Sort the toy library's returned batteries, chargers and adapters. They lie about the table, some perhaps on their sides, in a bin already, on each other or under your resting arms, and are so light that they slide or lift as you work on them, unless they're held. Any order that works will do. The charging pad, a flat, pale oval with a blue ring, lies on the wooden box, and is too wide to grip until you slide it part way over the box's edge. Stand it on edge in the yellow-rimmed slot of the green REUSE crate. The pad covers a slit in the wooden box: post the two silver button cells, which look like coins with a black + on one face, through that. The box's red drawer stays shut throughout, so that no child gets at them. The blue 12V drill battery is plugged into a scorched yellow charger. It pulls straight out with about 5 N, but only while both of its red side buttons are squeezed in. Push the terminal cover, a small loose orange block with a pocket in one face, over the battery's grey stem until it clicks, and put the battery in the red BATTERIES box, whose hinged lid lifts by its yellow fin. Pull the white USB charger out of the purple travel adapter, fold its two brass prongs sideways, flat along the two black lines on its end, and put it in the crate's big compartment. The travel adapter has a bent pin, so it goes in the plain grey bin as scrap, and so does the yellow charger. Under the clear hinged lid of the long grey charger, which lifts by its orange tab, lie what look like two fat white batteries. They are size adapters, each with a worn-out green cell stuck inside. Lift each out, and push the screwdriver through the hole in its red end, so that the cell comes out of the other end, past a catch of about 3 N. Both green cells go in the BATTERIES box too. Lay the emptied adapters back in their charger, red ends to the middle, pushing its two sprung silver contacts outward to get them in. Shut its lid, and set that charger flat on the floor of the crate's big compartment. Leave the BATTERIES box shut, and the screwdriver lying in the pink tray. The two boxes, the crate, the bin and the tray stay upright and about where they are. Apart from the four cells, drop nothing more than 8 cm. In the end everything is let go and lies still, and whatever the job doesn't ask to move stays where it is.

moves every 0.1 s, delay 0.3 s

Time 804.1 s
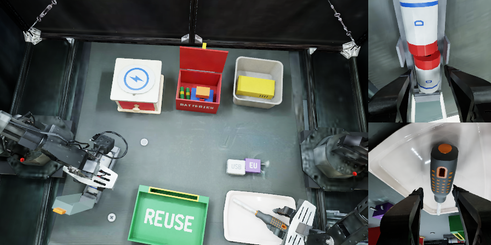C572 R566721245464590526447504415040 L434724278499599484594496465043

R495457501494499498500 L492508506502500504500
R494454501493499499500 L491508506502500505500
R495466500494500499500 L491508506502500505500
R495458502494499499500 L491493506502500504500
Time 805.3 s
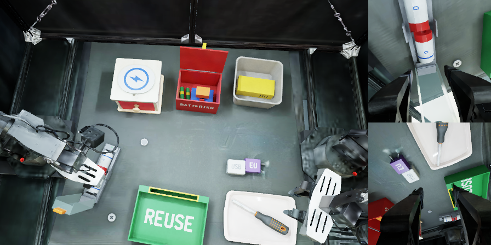C572 R562675257471595511451495413040 L433704278510597479589482457044

R489486525498508501500 L500487500501508495500
R489488526498509502500 L500488499502509496500
R488489529498510502500 L500487498502511496500
R486489538498513502500 L500483498502513495500
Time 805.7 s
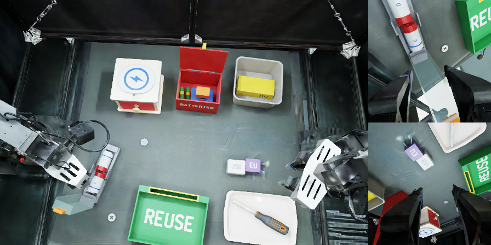C572 R559668272474596511439493421040 L432692277522594474578467447044

R489490528498509502500 L501490499503509497500
R489490527498509502500 L501492498504510498500
R487489530498510502500 L501492497504512498500
R485488539499513502500 L500490497505514498500
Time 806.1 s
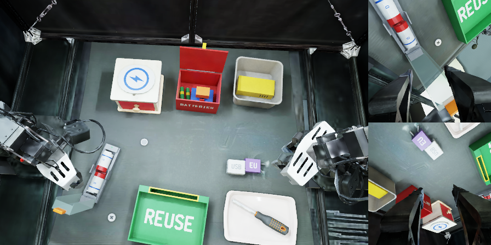C572 R556666284475596514430492429040 L432686276526592470569461439044

R488491528499509501500 L501494498504510499500
R488491528499509501500 L501495497505510500500
R486491531499510501500 L501495497506512500500
R485491540499512501500 L500494496507515500500
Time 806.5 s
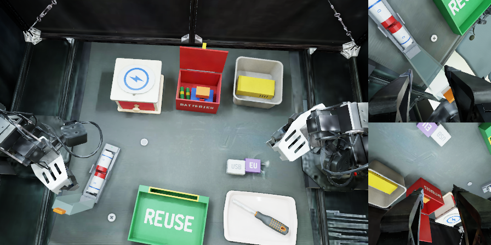C572 R553664295476596516422490438040 L432681275527591469558458430044

R489491529499509502500 L501498497505511501500
R489491529499509502500 L501500498506510502500
R486491532499510502500 L502498497507512502500
R485490541499512501500 L501497496508514502500
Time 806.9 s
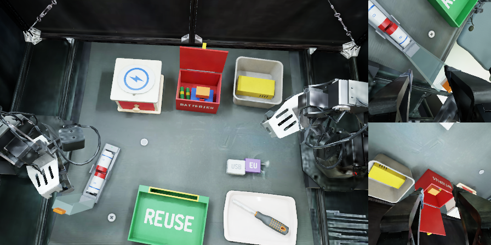C572 R550663305478596517416490446040 L432678274526591468547459422044

R489492530499509502500 L502500497506510502500
R489491529499509502500 L502501497507510502500
R487491533499510502500 L502500497508512502500
R486489541500512502500 L501500496509514503500
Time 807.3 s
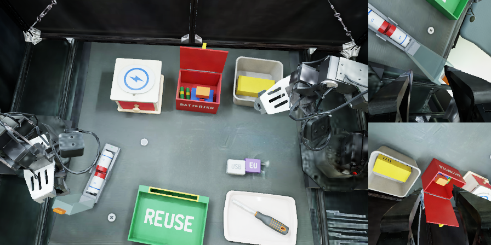C572 R548661317479596519410489457040 L431675273523592469536462415044

R490491530500509501500 L502502497507510503500
R489491530500509501500 L503502497507510503500
R487490534500510502500 L502501497508512502500
R487489543500513502500 L502501496509514502500
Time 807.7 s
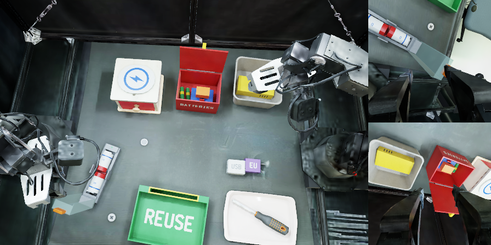C572 R544659330482596520406488469040 L431672271519594471523468408044

R491490532500510502500 L502503497507510503500
R491490531500510502500 L502503497507510503500
R488489534499511502500 L502503497509511503500
R488489539499512502500 L502502496509513503500
